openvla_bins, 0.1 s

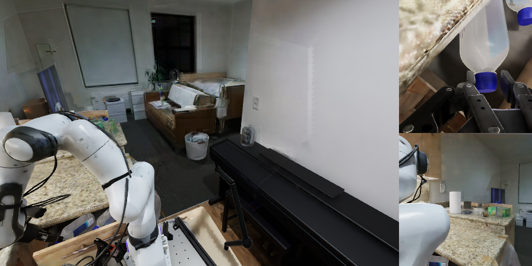R -680 503 881, 38 57 73, 90 -4 -43, 37. Camera 757, 0 -91 -41

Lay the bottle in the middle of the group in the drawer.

128 128 128 128 128 128 122
